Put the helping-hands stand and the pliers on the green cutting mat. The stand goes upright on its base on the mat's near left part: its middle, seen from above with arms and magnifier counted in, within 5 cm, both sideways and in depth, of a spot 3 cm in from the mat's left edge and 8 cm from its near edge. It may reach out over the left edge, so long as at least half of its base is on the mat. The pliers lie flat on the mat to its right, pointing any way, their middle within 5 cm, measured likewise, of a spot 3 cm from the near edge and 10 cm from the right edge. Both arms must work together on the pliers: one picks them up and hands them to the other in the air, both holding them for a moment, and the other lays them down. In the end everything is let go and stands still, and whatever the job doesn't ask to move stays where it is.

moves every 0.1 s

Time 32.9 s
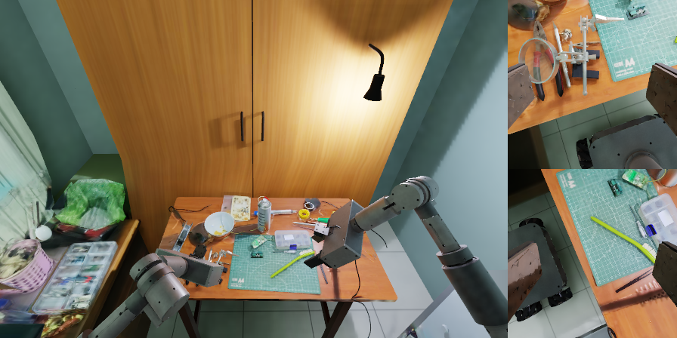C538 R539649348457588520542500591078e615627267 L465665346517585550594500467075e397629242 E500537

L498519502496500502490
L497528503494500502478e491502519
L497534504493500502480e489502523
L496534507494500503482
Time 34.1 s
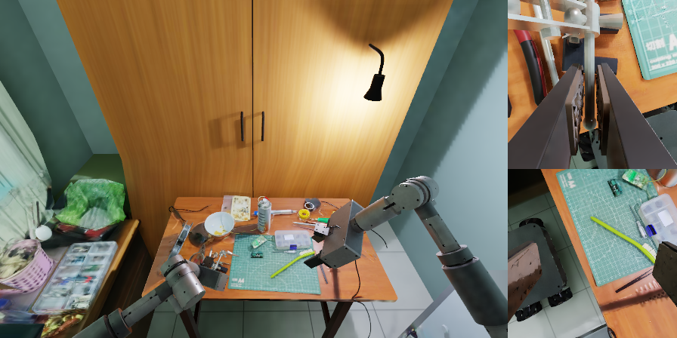C538 R539649348457588520542500591078e615627267 L464692352513591539594501467008e394629255 E500537

L500500500500500500494
L500499500500500500494
L500500500500500500494
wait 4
L501489500
L501479500
L514478504501500499494
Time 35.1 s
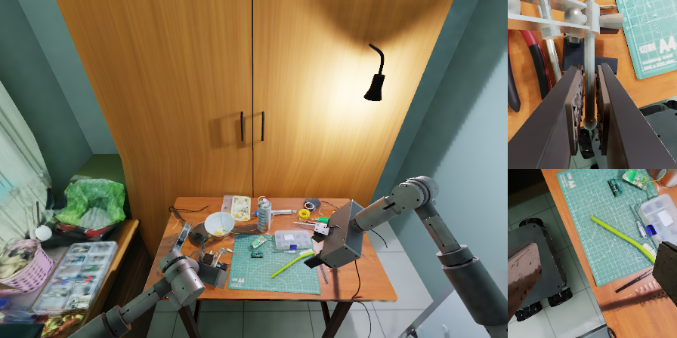C538 R539649348457588520542500591078e615627267 L465687352513591539595501468008e395629256 E500537

L527481506
L539487508e519498526
L546494510e521496532
L541502509
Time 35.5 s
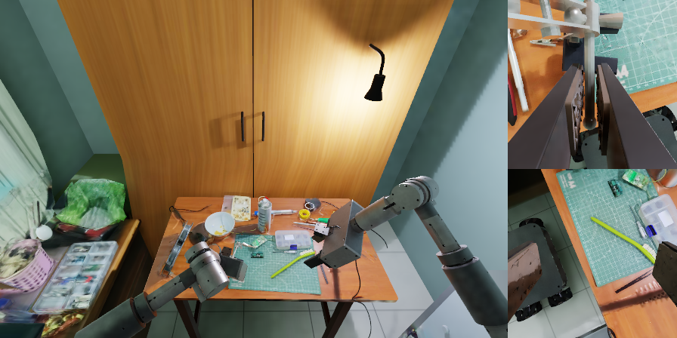C538 R539649348457588520542500591078e615627267 L478684355513591539595500468008e402628264 E500537

L533508508
L518514504
L506517502e493498512
L500514500e488498512
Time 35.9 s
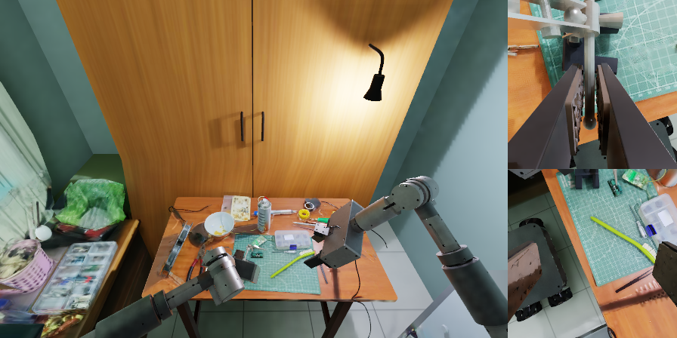C538 R539649348457588520542500591078e615627267 L487690356514591539595500468008e406627270 E500537

L499509501
L499504501
hold
hold
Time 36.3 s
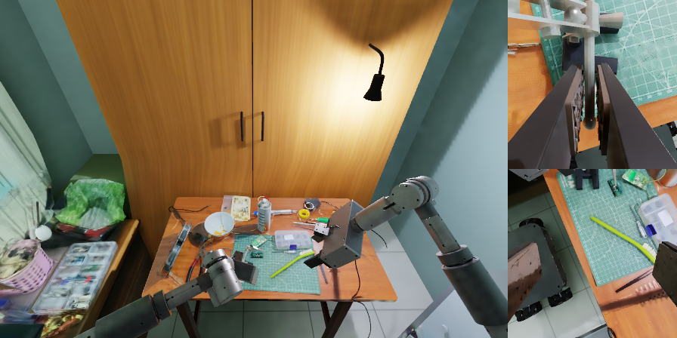C538 R539649348457588520542500591078e615627267 L486692356513591539595500468008e404627271 E500537

hold
L500500501500500500526
L500500501500500500526
L500500500500500500513
hold
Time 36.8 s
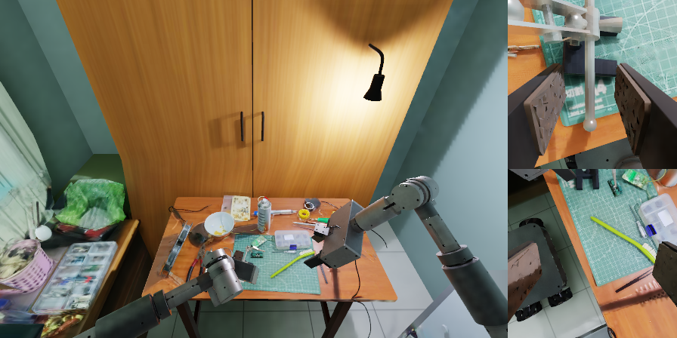C538 R539649348457588520542500591078e615627267 L487691357513591540595500468033e404627271 E500537

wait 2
L499491497
L498481494
L496469491
L494461488e491500502
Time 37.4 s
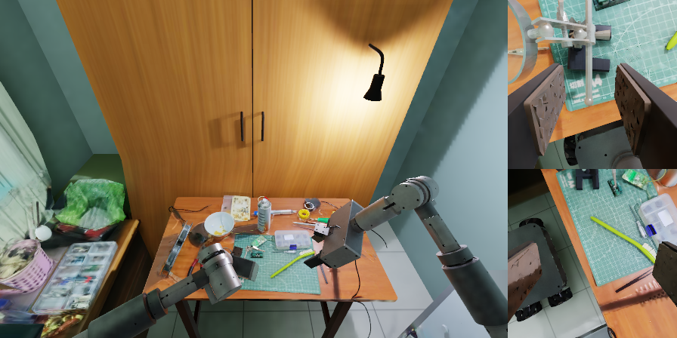C538 R539649348457588520542500591078e615627267 L486681354514591540595500468033e404627271 E500537

L482466500495497501500e492497516
L469473514490495502500
L459483529487493503500
L455493537485492503500
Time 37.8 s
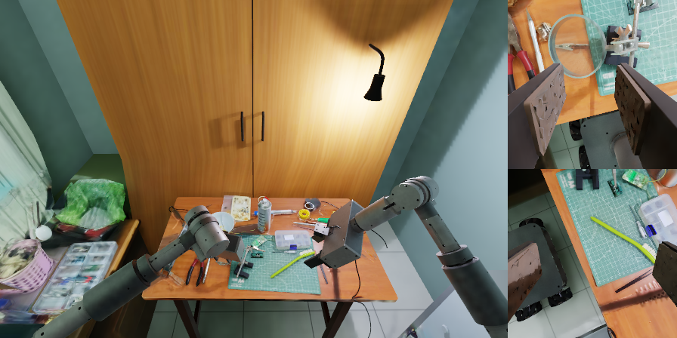C538 R539649348457588520542500591078e615627267 L472672360508596525597499475033e402624282 E500537

L452496541484492503500
L453495541483492503500
L460506536486493503500
L468517531489495503500
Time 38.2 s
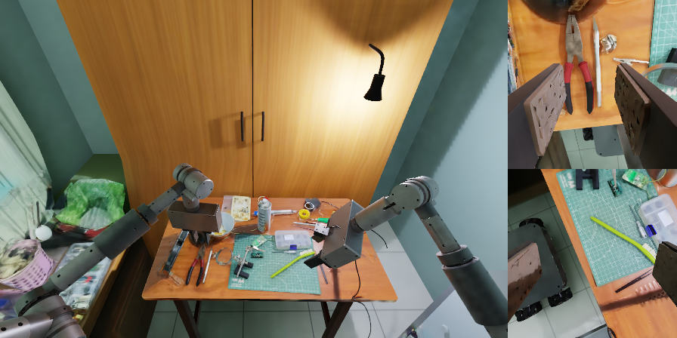C538 R539649348457588520542500591078e615627267 L455673375502600506599499486033e402617299 E500537

L481530519494497501500
L493538511
L497534504
L498524502
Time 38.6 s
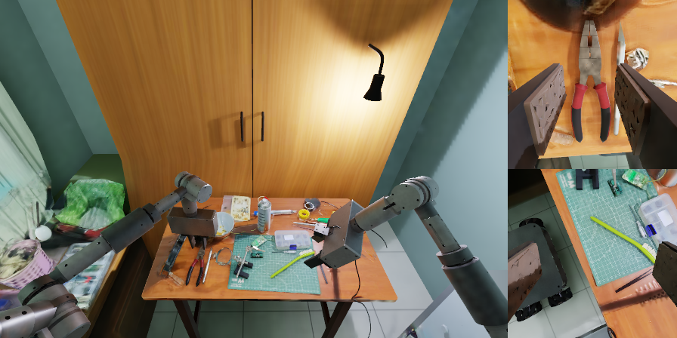C538 R539649348457588520542500591078e615627267 L450688380501600500599499488033e402614303 E500537

L499512501
L500503500
hold
hold
L500508499
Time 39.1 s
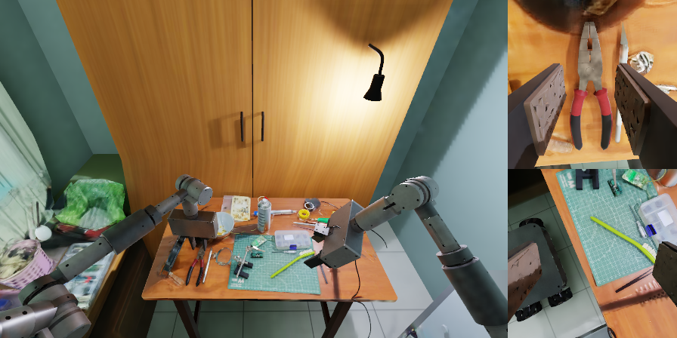C538 R539649348457588520542500591078e615627267 L450691380501600500599499488033e402614303 E500537

L499516498500500501500
L499518498
L500517499
L500514500
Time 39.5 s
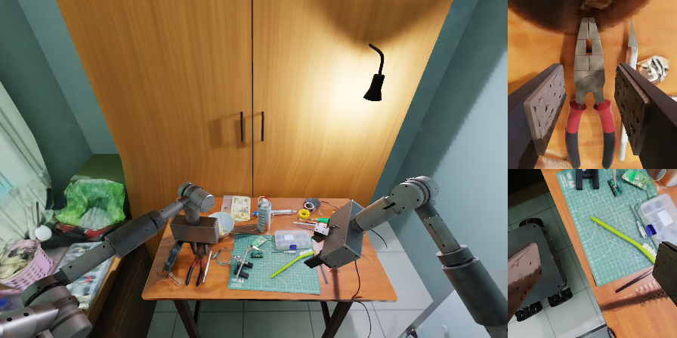C538 R539649348457588520542500591078e615627267 L450697380500600500599500488033e403615302 E500537

L500510500
L500509499
L500509500
L500505500500500500468
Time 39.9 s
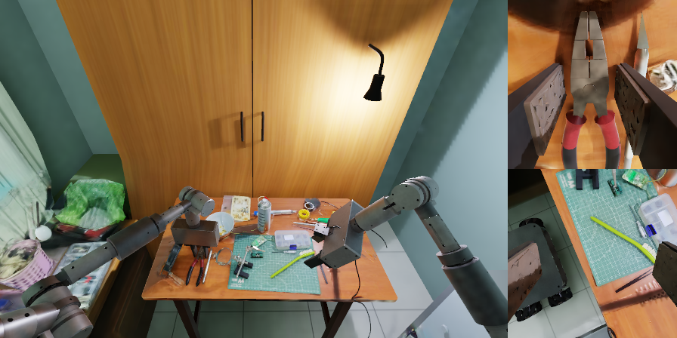C538 R539649348457588520542500591078e615627267 L450701380500600500599500488033e404615302 E500537

L500501500500500500468
L500500500500500500478
L500500500500500500478
L500500500500500500478
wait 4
L500491500
L500482500
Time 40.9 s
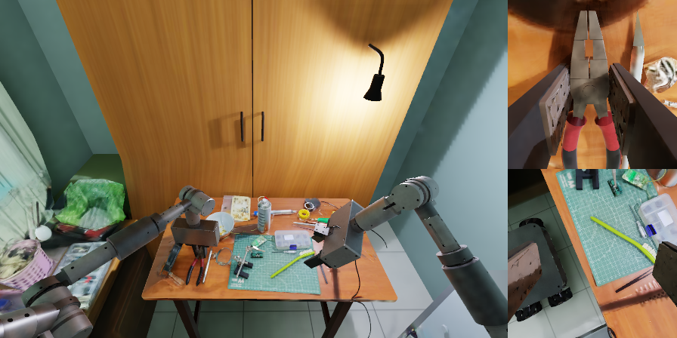C538 R539649348457588520542500591078e615627267 L450699380500600500599500488024e404615302 E500537

L500470500
L499461500500499500490
R496501500 L500454498500494500490
R492502501 L500450496500489500490
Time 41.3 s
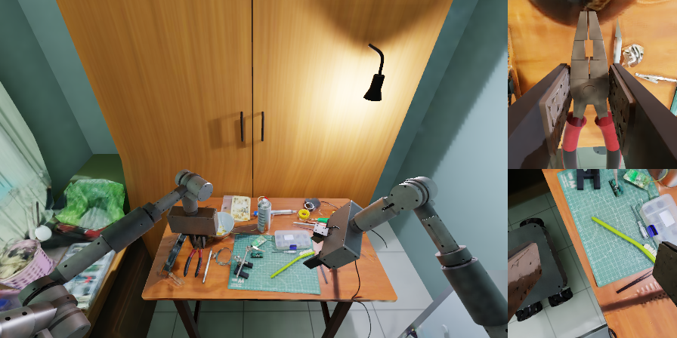C538 R538649348457588519542500591078e614627267 L450682378500600500600500494024e403615302 E500537

R486503500 L506459492500485500490
R482504500 L511469490500482500490
R475505500 L515482488500479499490
R470506501 L518491487500476499490
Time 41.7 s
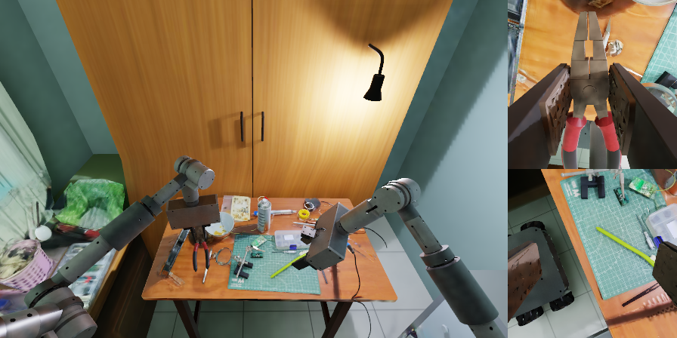C538 R529652348457588519542500591078e609627269 L454671375500600500597500524024e406615301 E500537

R466506501501499500494 L521496486500475500490
R464507500501499500494 L522497485500475500490
R463507500 L522497485500476500490
R463507500 L522497485500476500490
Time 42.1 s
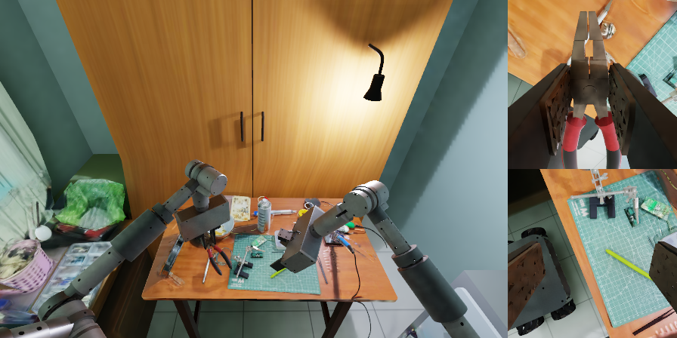C538 R517654348457588520541500591073e602627272 L462670369500600500584500555024e414617296 E500537

R467506501500499500495 L522498485500475500490
R470506501 L522498485500475500490
R475505500 L521498485500476500490e509500494
R479504499 L521497485500477499490e506500497
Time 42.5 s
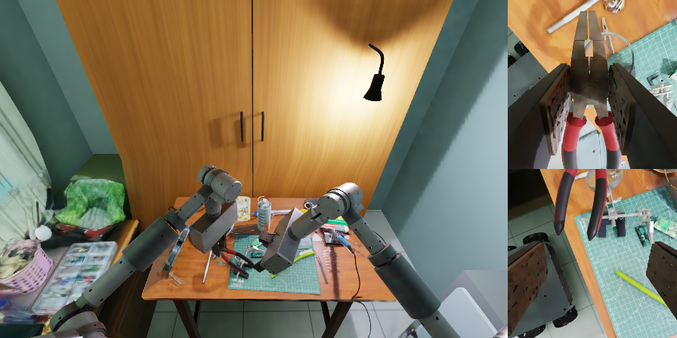C538 R503657349457588519540500591069e594627274 L472668362500600500553500585024e421618292 E500537

R486502500 L515498490500483500490
R491501500 L510499493500489500490
R496501500 L505499496500495500490
Le495499504
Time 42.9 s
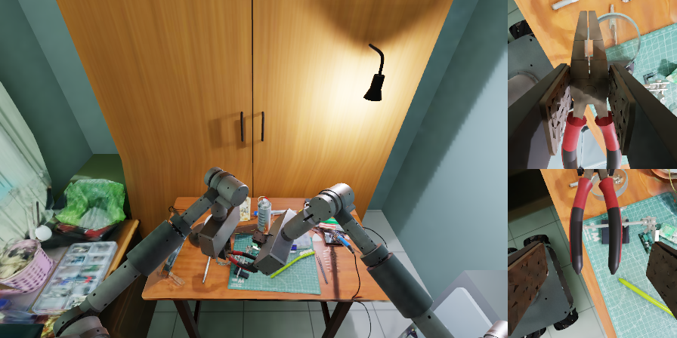C538 R500658349457588519540500592069e591626275 L476668359500600500541500591024e423618290 E500537

Le494499505
hold
hold
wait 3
R494507502498500496500
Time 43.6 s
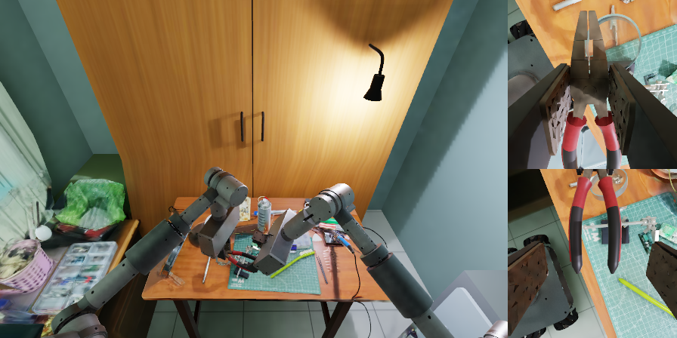C538 R500659349458589519541500591069e590626276 L475668359500600500541501591024e422617291 E500537

R489515505496500491500
R487516505496500491500
R487516504497500493500
R491515503499499496500
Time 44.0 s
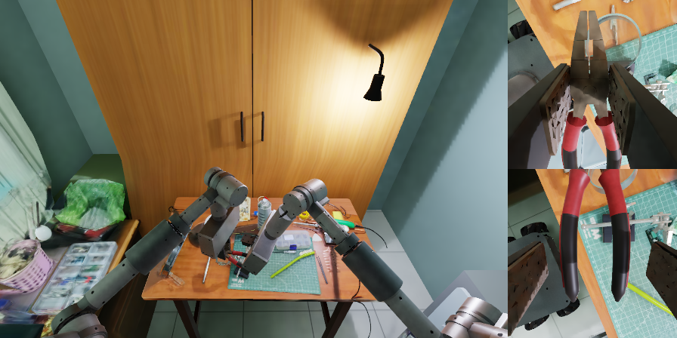C538 R495665351468594514541500591069e584623282 L475668359500600499541501591024e422617291 E500537

R494513502
R497508501500500500460
R499502500500500500460
R500500500500500500460
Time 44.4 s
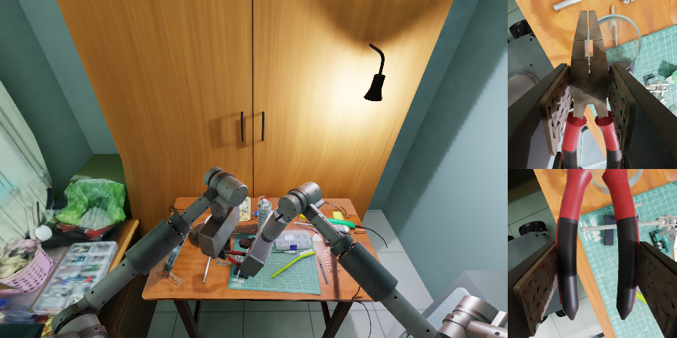C538 R494668351469594514541500591049e582623283 L476668359500600500541500591024e422617291 E500537

R500500500500500500460
R500500500500500500460
R500500500500500500460
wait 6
L500500500500500500521
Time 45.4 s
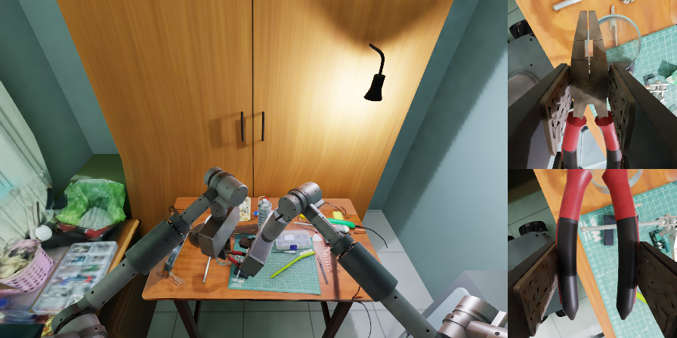C538 R494668352469594514541500591049e582623283 L476668359500600500541500591027e422617291 E500537

L500500500500500500521
L500500500500500500512
hold
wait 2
R509500496 L497490501
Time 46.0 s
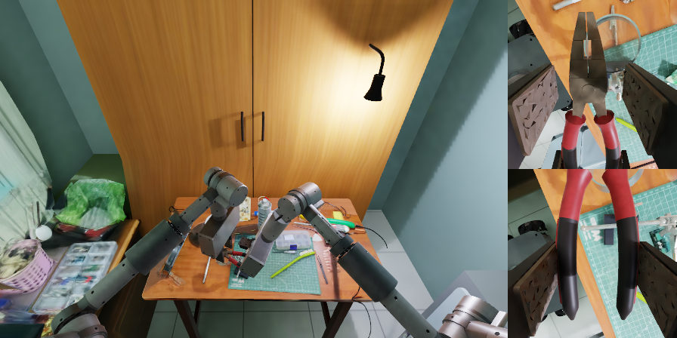C538 R494668351469594514540499592049e584623282 L476667359500600500541500591044e421617292 E500537

R518500492 L494479503
R530502488 L482477501
R539502486 L470479498e475503506
R545508491499494500490 L456487495e465508500
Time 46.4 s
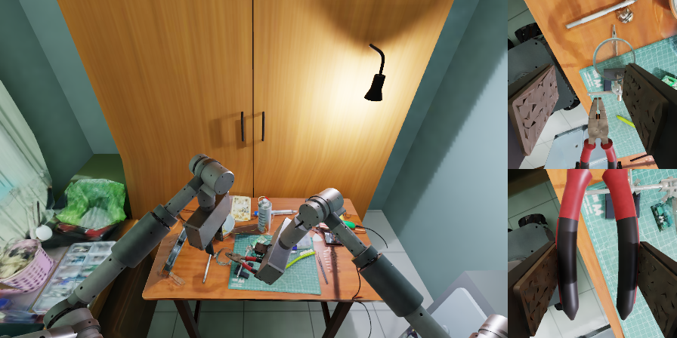C538 R504668346469594514540499592049e591626277 L469659359501600500541500591044e417618294 E500537

R547512498499488500490 L447493493
R552518510500482500490 L457498493
R553522517500476500490 L471499495
R550524519500475500490 L487500498
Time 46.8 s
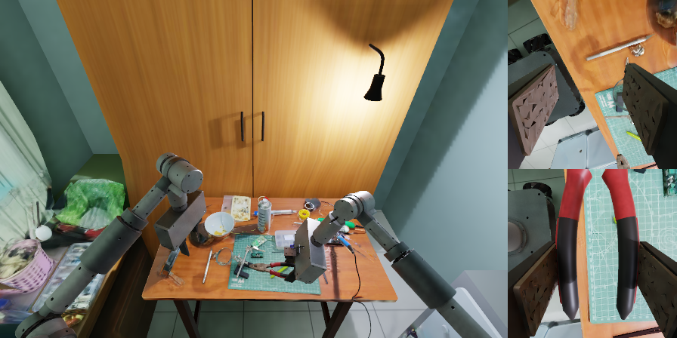C538 R528677349466594502507500600049e608625278 L451656357500600500541500591044e406621291 E500537

R544525517500475500490 L497500500
R530528512500486500490
R518531508499496500490
R507533503 Le494499503
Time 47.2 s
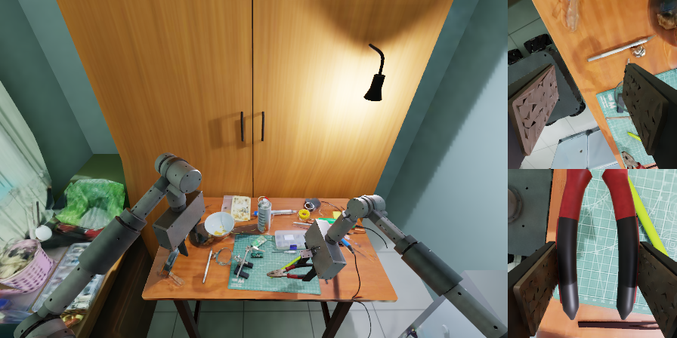C538 R539689355466594496489500599049e615623281 L451656357500600500541500591044e405621290 E500537

R502533501 Le493499503
R500523499
R500514499
R500511500
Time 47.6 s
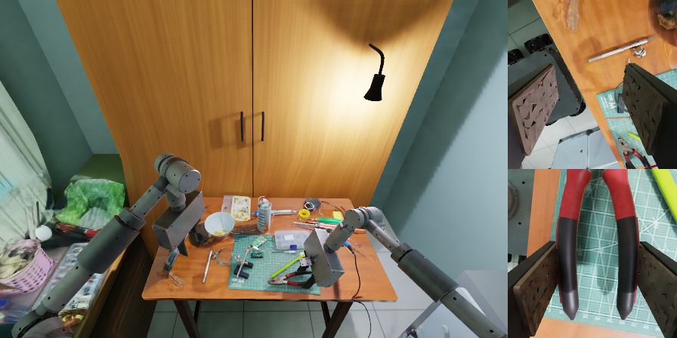C538 R540699354466594496489501599049e614623280 L451657357500600500541500591044e404621291 E500537

R500510500
R500505500
hold
hold
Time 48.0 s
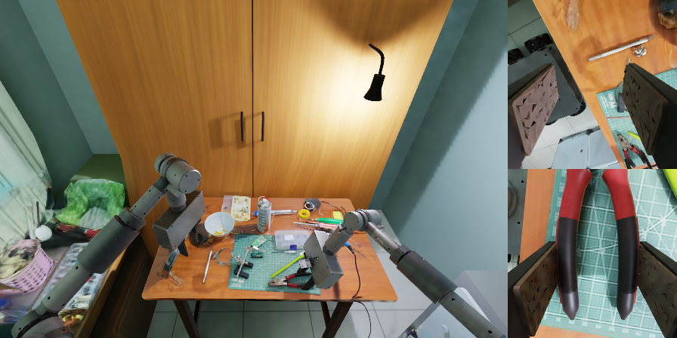C538 R540700354466594496489501599049e613624280 L451657357500600500541500591044e404621291 E500537

hold
R500500500500500500515
R500500500500500500515
R500500500500500500510
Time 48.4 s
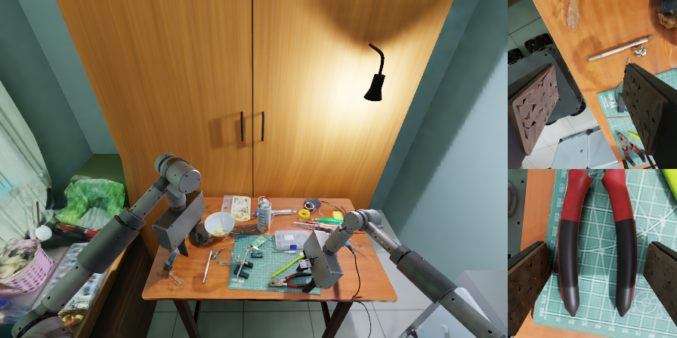C538 R540700354466594496489501599065e613624280 L451657357500600500541500591044e404621291 E500537

hold
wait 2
R500490500
R500479500501500499500
R500469498
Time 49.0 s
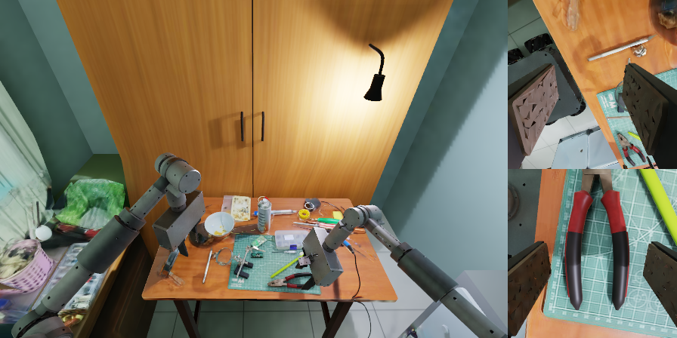C538 R538694354466594496489500599064e614623280 L451657357500600500541500591044e404621291 E500537

R500464496
R500457492
R500452488
R501462490
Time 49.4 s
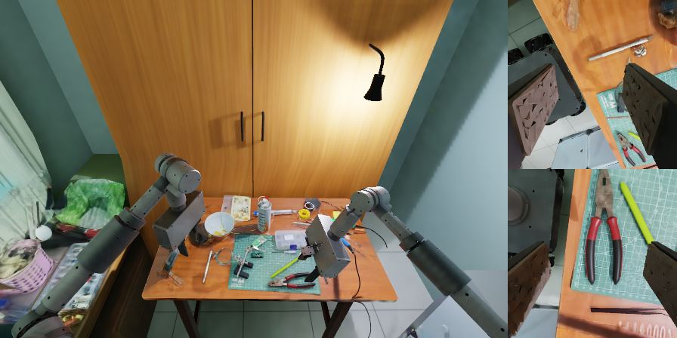C538 R538676350466594497489499599064e616622281 L451657357500600500541500591044e404621291 E500537

R501475494
R500488497
R500497499
hold
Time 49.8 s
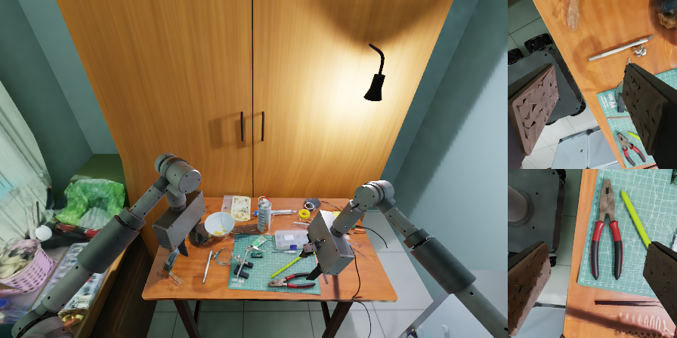C538 R538671349466594497489499599064e617622281 L451657357500600500541500591044e404621291 E500537

hold
hold
hold
hold
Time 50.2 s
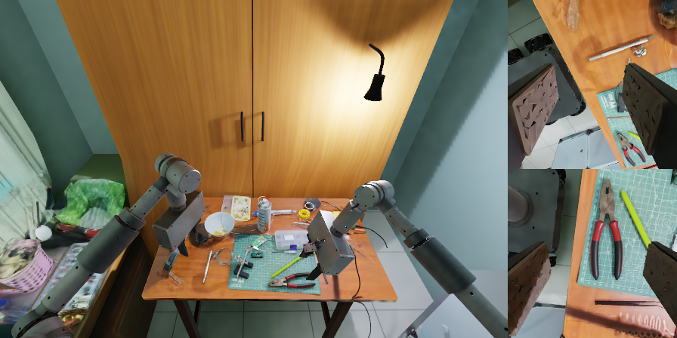C538 R538671349466594497489499599064e617622281 L451657357500600500541500591044e404621291 E500537

hold
hold
hold
hold
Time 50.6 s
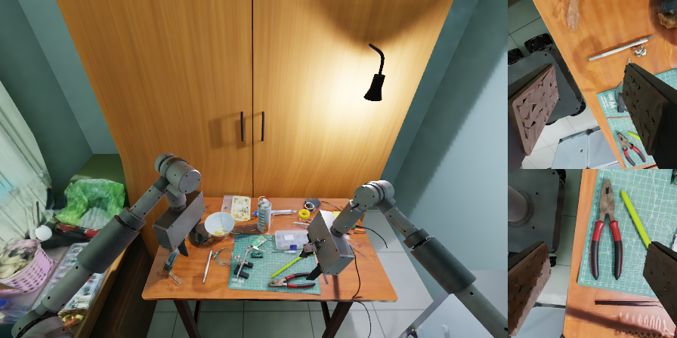C538 R538671349466594497489499599064e617622281 L451657357500600500541500591044e404621291 E500537

hold
hold
hold
hold
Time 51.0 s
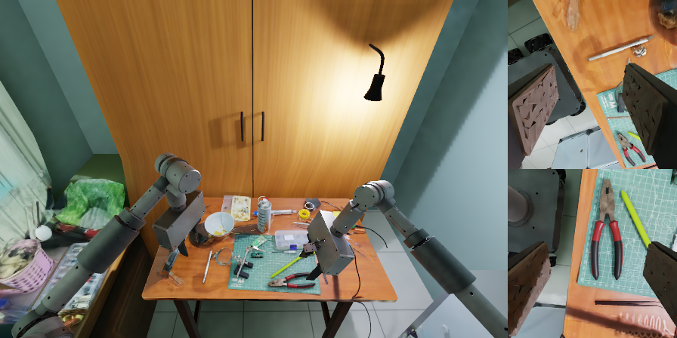C538 R538671349466594497489499599064e617622281 L451657357500600500541500591044e404621291 E500537

done
